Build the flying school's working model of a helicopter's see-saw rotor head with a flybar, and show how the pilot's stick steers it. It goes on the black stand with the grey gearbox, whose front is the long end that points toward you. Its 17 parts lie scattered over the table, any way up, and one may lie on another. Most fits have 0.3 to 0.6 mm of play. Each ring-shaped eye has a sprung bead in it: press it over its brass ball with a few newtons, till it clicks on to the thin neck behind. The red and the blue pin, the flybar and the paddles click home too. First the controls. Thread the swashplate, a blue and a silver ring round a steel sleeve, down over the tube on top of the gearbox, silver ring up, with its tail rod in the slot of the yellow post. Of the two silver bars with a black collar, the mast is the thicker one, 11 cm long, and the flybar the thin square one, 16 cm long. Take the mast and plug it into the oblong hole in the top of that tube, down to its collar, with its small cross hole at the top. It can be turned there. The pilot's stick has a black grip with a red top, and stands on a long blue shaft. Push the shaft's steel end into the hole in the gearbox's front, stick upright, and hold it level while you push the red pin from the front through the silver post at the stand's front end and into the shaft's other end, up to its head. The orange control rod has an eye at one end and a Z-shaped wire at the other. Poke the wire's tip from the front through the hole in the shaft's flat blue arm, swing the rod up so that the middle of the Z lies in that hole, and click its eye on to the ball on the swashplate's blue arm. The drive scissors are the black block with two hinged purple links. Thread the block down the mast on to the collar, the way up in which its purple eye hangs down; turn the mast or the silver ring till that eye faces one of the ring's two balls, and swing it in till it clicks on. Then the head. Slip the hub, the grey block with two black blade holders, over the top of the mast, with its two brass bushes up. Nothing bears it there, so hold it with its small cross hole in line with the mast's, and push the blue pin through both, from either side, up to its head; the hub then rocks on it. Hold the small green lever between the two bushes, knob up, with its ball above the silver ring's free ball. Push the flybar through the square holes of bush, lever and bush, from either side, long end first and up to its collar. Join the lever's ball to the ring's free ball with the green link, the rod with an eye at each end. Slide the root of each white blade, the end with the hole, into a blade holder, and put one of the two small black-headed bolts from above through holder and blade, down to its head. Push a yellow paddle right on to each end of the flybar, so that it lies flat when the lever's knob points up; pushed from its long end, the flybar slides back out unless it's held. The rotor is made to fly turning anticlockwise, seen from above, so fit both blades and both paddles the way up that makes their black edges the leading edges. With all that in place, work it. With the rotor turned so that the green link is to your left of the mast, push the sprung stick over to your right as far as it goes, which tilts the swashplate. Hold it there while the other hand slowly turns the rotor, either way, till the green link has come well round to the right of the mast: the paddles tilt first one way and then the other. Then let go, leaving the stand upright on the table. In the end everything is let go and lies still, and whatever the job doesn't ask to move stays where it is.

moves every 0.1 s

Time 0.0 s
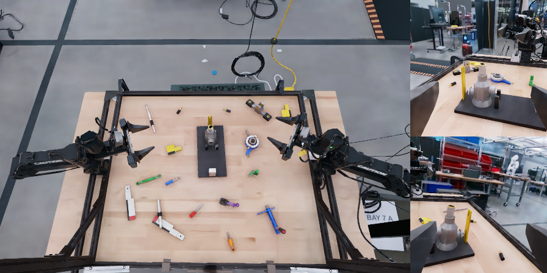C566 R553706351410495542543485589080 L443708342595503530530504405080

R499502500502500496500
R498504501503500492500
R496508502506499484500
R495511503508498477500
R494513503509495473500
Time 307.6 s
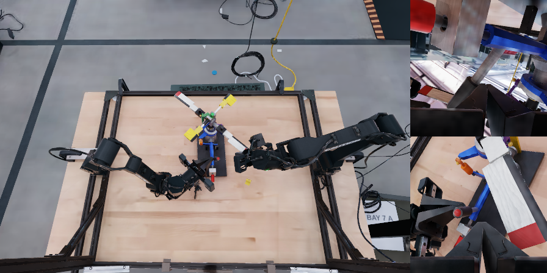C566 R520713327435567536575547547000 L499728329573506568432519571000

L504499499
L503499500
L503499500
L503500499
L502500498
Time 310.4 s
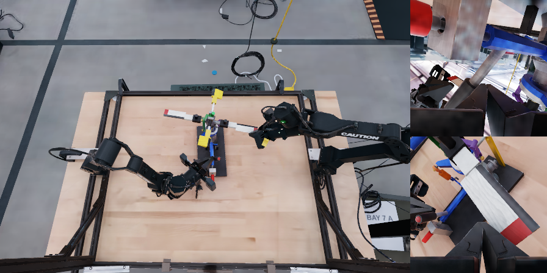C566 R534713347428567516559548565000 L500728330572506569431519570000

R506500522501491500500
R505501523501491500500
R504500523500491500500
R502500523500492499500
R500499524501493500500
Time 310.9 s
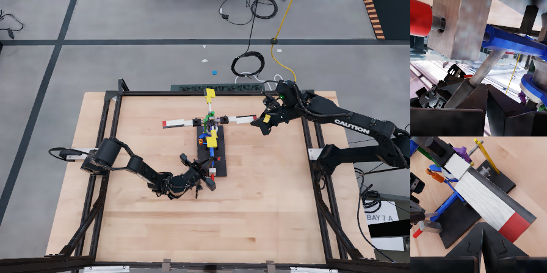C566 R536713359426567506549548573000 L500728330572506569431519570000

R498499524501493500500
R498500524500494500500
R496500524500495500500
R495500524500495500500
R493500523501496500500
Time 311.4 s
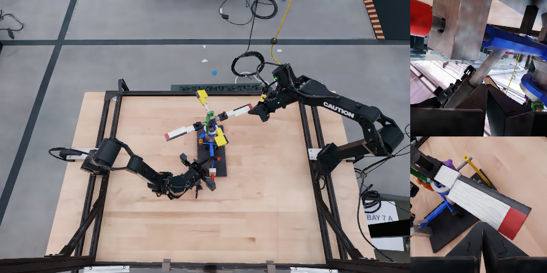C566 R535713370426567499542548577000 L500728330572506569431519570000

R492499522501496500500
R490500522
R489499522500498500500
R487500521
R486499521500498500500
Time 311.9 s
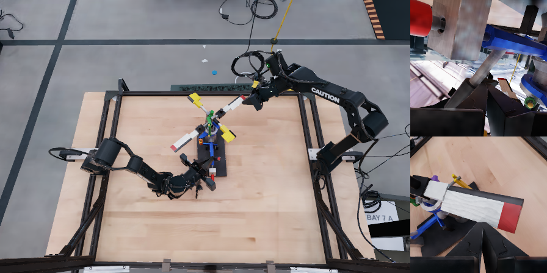C566 R529713381426567496539548579000 L500728330572506569431519570000

R485500519
R484499518
R482499517
R482499516
R481500515500501500500
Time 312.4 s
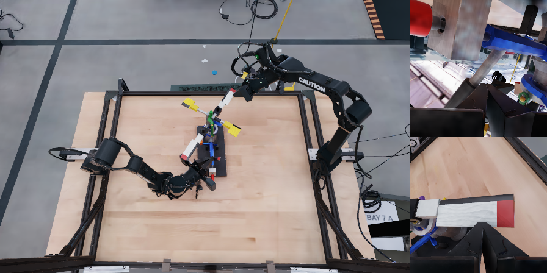C566 R521713390426567495537548580000 L500728330572506569431519570000

R480500514
R478499512500502500500
R478499511
R477499509500503500500
R477499508
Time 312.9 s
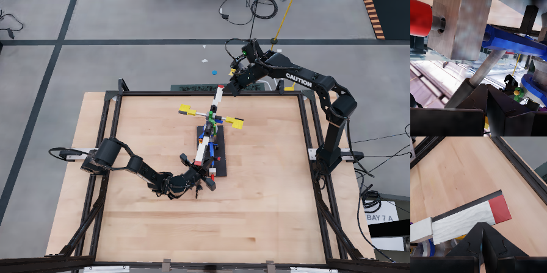C566 R509713396426567497540548578000 L500728330572506569431519570000

R476499507500503501500
R476499506500503501500
R476499503500503500500
R476499501500503500500
R476499501500504500500
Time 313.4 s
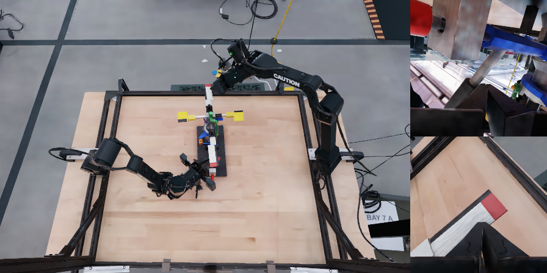C566 R497713397426567501544548576000 L500728330572506569431519570000

R476499500500505500500
R475500497500504500500
R476499496500504500500
R477499495500504500500
R478499494500504501500
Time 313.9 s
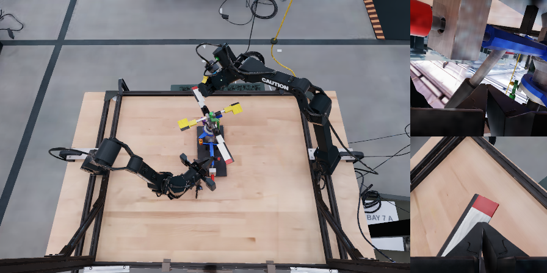C566 R486713396426567506549547574000 L500728330572506569431519570000

R481500494500504501500
R483500493500504500500
R487500494500503500500
R489500494500503500500
R490501495
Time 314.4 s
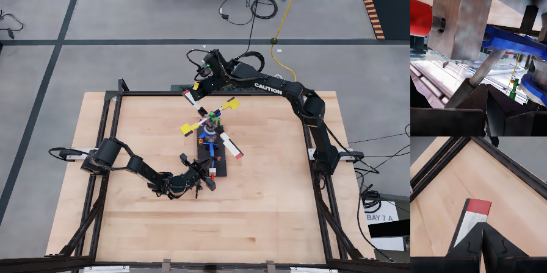C566 R478713392426567510553547571000 L500728330572506569431519570000

R491500496500502500500
R494500497
R495500497500502500500
R495499498
R495499498500502500500
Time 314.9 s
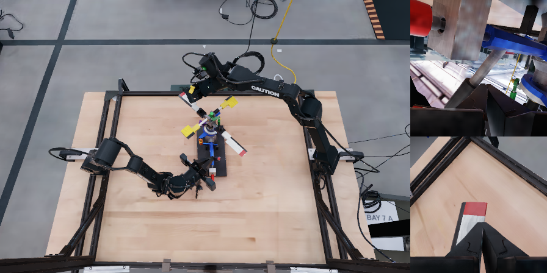C566 R475713390427567512554547569000 L500728330572506569431519570000

R495500498
R497500499
R497500498
R497500499
hold
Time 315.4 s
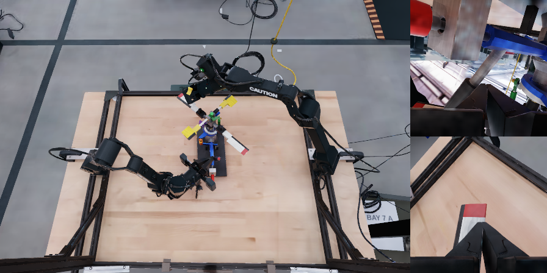C566 R473713389427567513555547569000 L500728330572506569431519570000

hold
hold
hold
R502501502 L499499499
R503500504 L497500499
R508499505 L493501499
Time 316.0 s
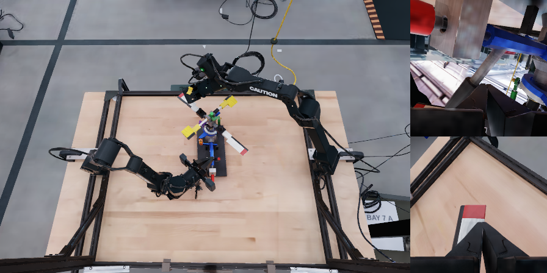C566 R474713390427567513556547568000 L500728329573506568432519571000

R511495505 L490502499
R516490502 L483503500501499501500
R519486499 L478503501
R519483495 L471502496
R518484493501500500500 L466502492
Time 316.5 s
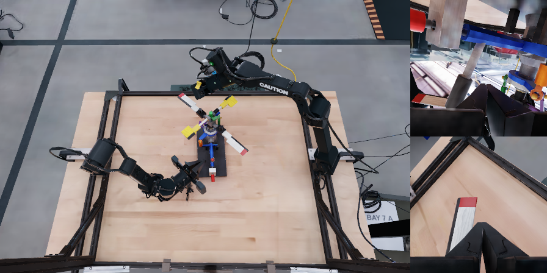C566 R481707391427567513556547568000 L492728327574506567433518572000

R514483488504498501500 L464501487
R510482484507497501500 L464500486
R509480476511495501500 L473500490
R510477471513494502500 L482501496
R512477466514494502500 L491501500
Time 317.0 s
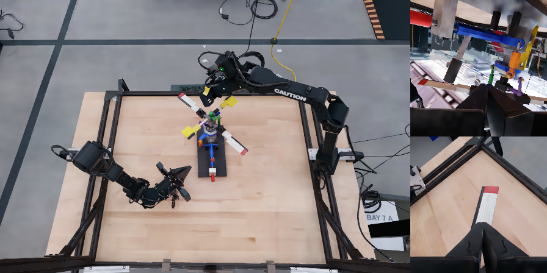C566 R487697381424563517550538578000 L478728320574506567433518572000

R513478463514494502500 L496501502
R513482459510495502500 L498501503
R513487456506495500500 L498500503
R515491453503496499500 L498501503
R516492450503496499500 L498501503
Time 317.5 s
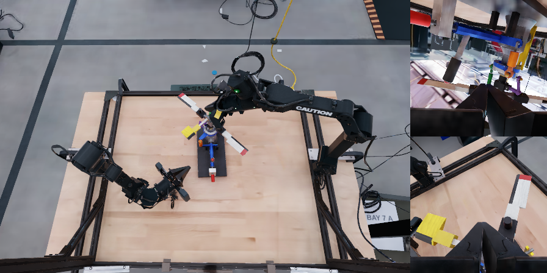C566 R493688361421559519541526587000 L477728320574506567433518572000

R519495450502495499500 L499501502
R522495450502495498500
R527497453502496498500
R529498454502496499500
R532500457502495500500
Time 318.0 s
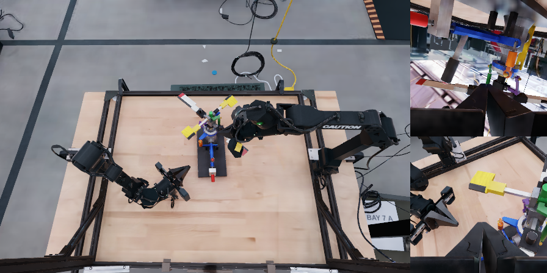C566 R506685334421559515533521592000 L477728320573506568433518572000

R534500459503494500500
R533501466503495500500
R530501472502496500500
R521501483
R513501490501499500500
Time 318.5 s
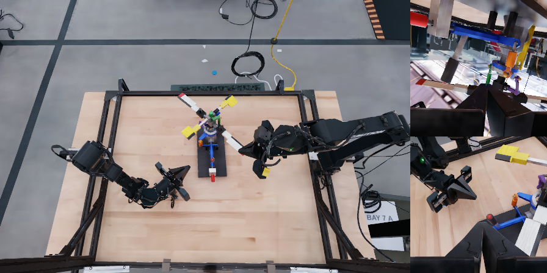C566 R520685320420559512527518595000 L477728321573506568432518572000

R505501496
R502501498
hold
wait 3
L503501497499500502500
L507502494499501503500
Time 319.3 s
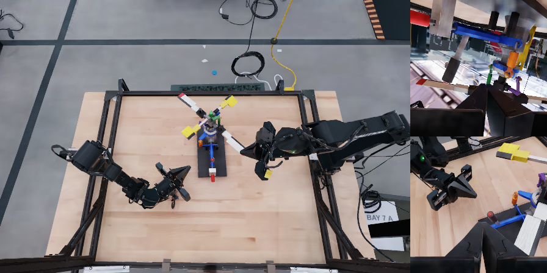C566 R521685319420559512526517595000 L478728320573507568432518571000

L513504489498502506500
L517506486498502508500
L517506484497502510500
L515504485497502510500
L513502487497501510500
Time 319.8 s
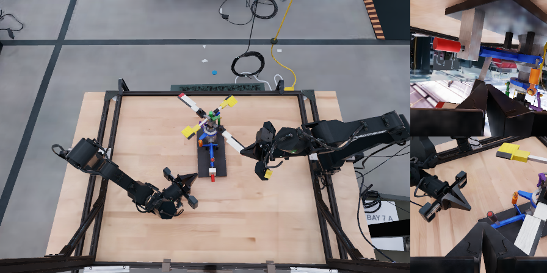C566 R521686319420559512526517595000 L485731314573520565432511573000

L511502488497501510500
L513503489497500510500
L515506490497499510500
L520510490496497511500
L523513491496495513500
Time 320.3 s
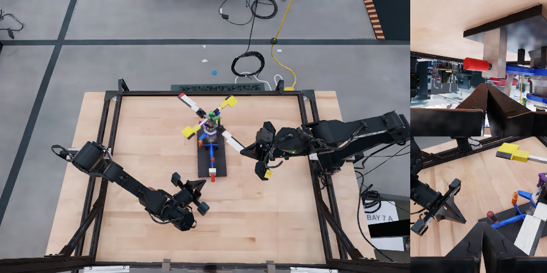C566 R521686319420559512526517595000 L493734307566538565430501571000

L521514492496494514500
L518513494496494513500
L511509496497495510500
L507506498498496507500
L503503500499498503500
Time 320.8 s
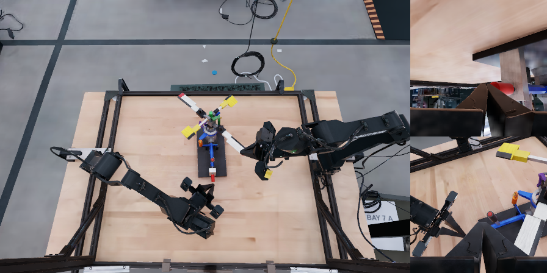C566 R521685319420559512526517595000 L500739305553551568424492565000

hold
hold
hold
hold
L499500502
L499500502
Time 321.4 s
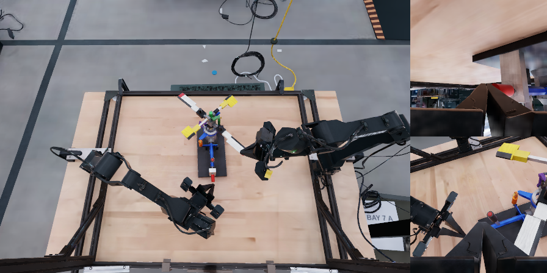C566 R521685319420558512526517595000 L500739305552552568424492565000

L500500504
L500500505
L499501506
L499501505500500501500
L499501505
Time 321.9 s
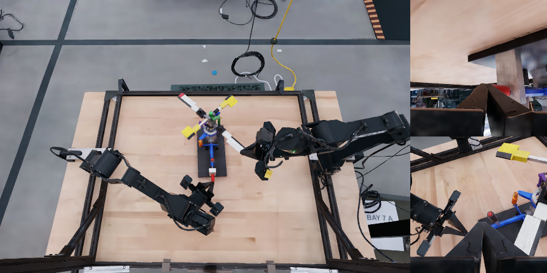C566 R521685319420558512526517595000 L500739308552552568424492565000

L500500505
L500500505
L500500504
L500500502
L500500502
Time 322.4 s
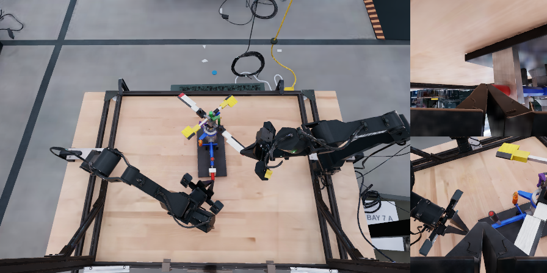C566 R521685319420558512526517595000 L500739309552552567424492565000

hold
hold
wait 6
L500500502
hold
hold
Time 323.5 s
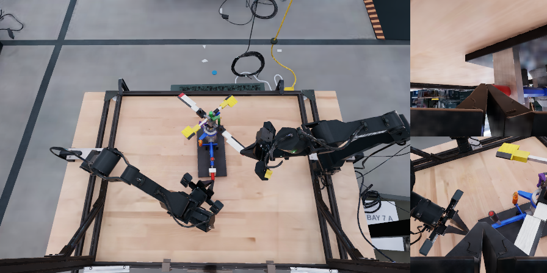C566 R521685319420558512526517595000 L500739309553553567425492565000

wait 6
L500500498
L500500496
L500499491
L501498487
L501496487498499499500
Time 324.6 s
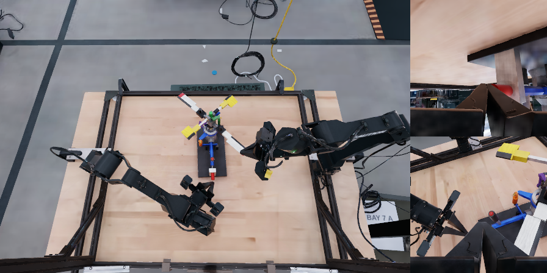C566 R521685319420558512526517595000 L500739307551552568424491564000

L501495491497499498500
L501489497494498497500
L501484501491497496500
L500473505486494493500
L498466509482492492500
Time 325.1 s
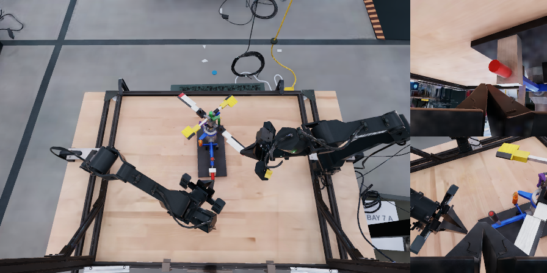C566 R521685319420558512526517595000 L500731308550558564419506558000

L495457511478491490500
L492453513476490489500
L488450513475489488500
L486450513475489488500
L481451513475489488500
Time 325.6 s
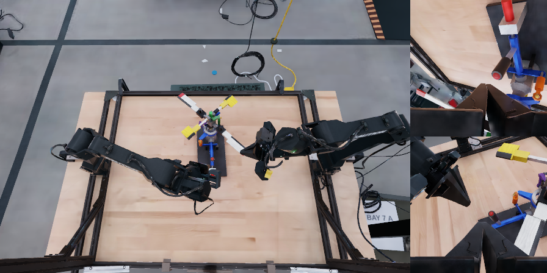C566 R521685319420558512526517595000 L495710315552570549415539535000

L478451513476489488500
L474453511476490489500
L472454511476490489500
L468456509477491490500
L466458507478491490500
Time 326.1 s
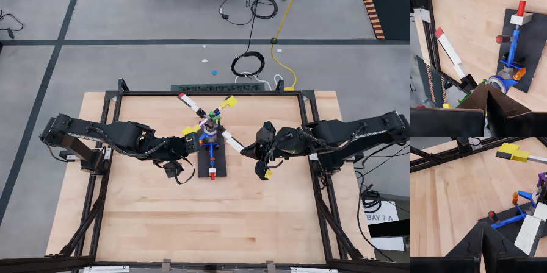C566 R521685319420558512526517595000 L481684323559576527422563494000

L468463505480492491500
L470468504482494492500
L476477502487496494500
L482482500490497495500
L491491501494498497500
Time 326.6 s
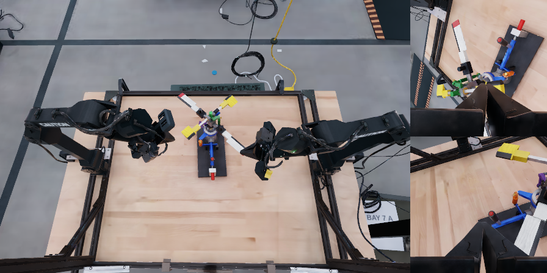C566 R521685319420558512526517595000 L469672325565574516431567472000

L497496503496499498500
L505505508
L512510514499501501500
L517516524
L520521531499502501500
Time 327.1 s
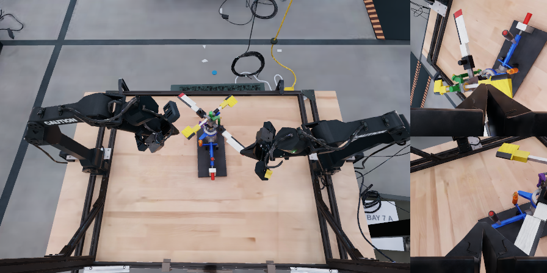C566 R521685319420558512526517595000 L473676334565575514432565468000

L520524538
L518525542500502499500
L514525545
L510524546500502498500
L505524547501502497500
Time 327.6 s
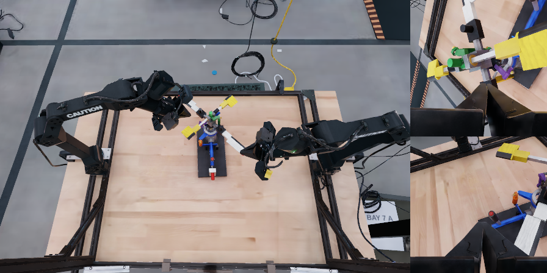C566 R521685319420558512526517595000 L479688354566574513432566468000

L502523547502502496500
L497523547502502497500
L494522547502502497500
L492518542502501496500
L491517535502501496500
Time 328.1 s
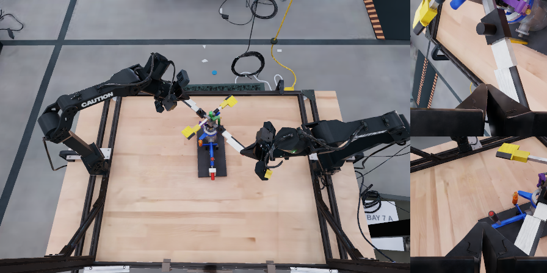C566 R521685319420558512526517595000 L476701381570570514436571471000

L493510523502501497500
L496506513
L500501504
hold
L501499499
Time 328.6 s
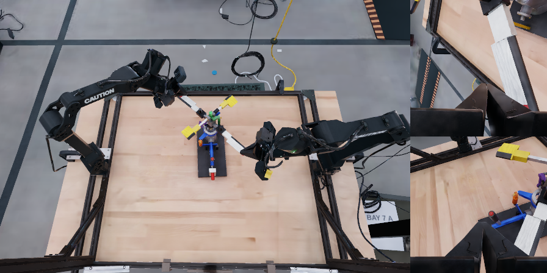C566 R521685319420558512526517595000 L474703386572568515437572472000

L502499498
L501499498
hold
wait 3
L504503501
L508506501
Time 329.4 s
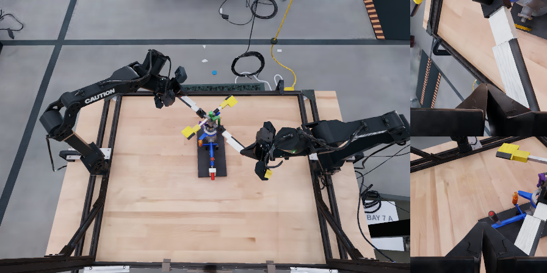C566 R521685319420558512526517595000 L476703386572568514437573473000

L515513503
L520518504500500499500
L517517502
L512515500
L503508497
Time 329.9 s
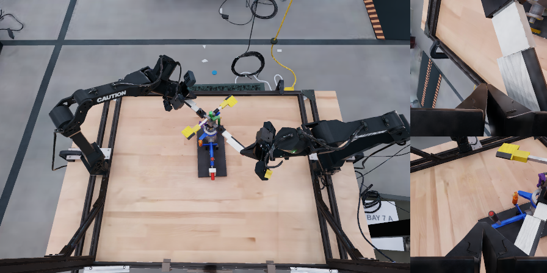C566 R521685319420558512526517595000 L483711386573567514437573473000

L496504493
L488503489
L484502486500499500500
L480501481
L478502478500498500500
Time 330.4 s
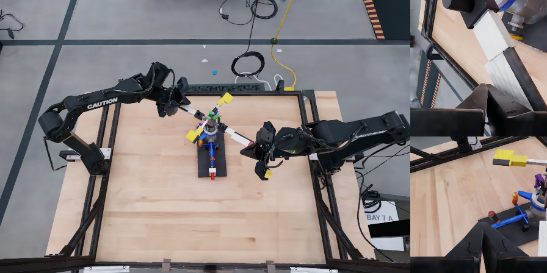C566 R521685319420558512526517595000 L477711381572567515437573473000

L480502475499497501500
L483502474500497501500
L486501472500497500500
L488502471500497500500
L492502470499496500500
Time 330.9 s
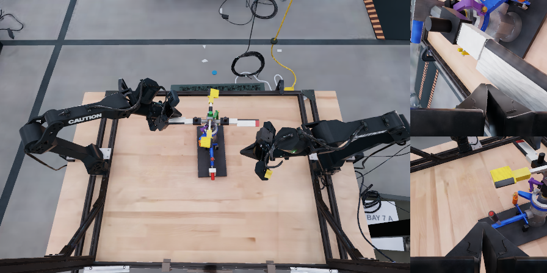C566 R521685319420558512526517595000 L469711367572567518439573470000

L495502470499496500500
L499501469500496500500
L501501469500496500500
L505501469499496500500
L508501470500496500500
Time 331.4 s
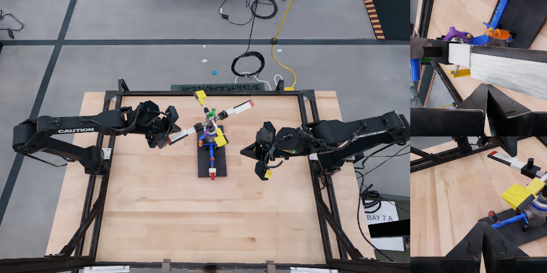C566 R521685319420558512526517595000 L469711350570567523441573465000

L511500472500496500500
L514500473500496500500
L518501475500497501500
L520500476500497500500
L523499479
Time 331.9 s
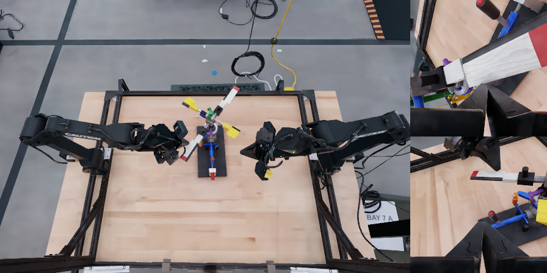C566 R521685319420558512526517595000 L476711338569567526443573463000

L525500481500498500500
L528499484
L528499487
L529499491
L530499493
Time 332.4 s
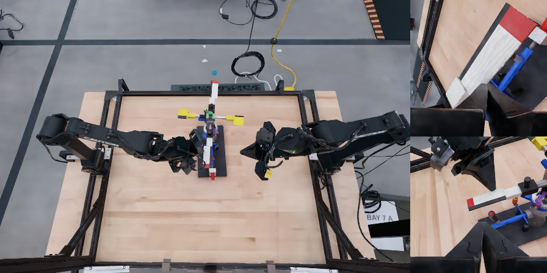C566 R521685319420558512526517595000 L492711330569567528443573462000

L532499497
L532499499
L531499504
L531499506
L528499508500501499500
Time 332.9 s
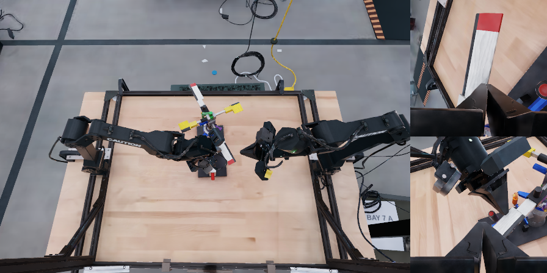C566 R521685319420558512526517595000 L507711331569567528444573462000

L522500509
L514500507
L511500506
L510501506
L509500506500501500500
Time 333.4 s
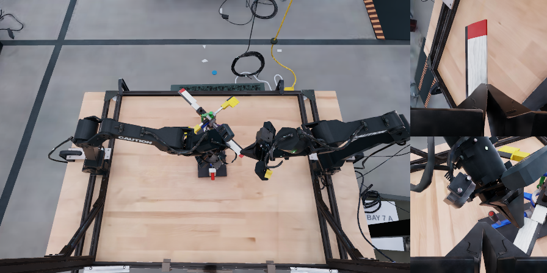C566 R521685319420558512526517595000 L514711335569567527444574462000

L507501505
L506501504
L505501503
L504500503
L504500502
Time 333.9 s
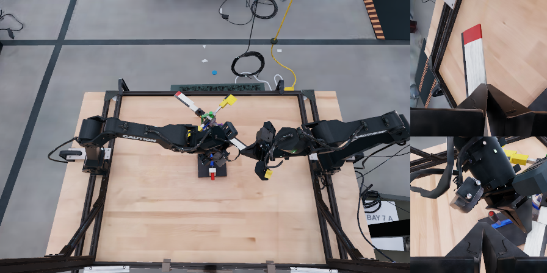C566 R521685319420558512526517595000 L517711336569567527444574462000

L504501503
L504500503
L503501502
hold
hold
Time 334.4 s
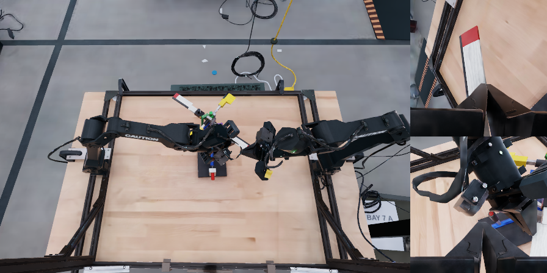C566 R521685319420558512526517595000 L518711337569567527444574462000

hold
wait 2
R501504501497503499500 L499500497
R503508503495507499500 L497500496
R507518505490514498500 L491498492
R510524507486520498500 L487494490500501500500
